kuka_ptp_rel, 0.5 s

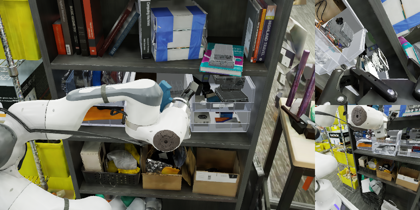R joints -99 -60 48 -148 124 111 27, 505 -239 723, 98 -10 -16, 9 -53 84, 88. Camera -408 -273 1285, 82 12 -56, 15 -99 0

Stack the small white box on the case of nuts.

PTP_REL {A1 8.03, A2 -1.99, A3 3.23, A4 -4.74, A5 2.85, A6 6.29, A7 11.86}
GRIP(87.8)
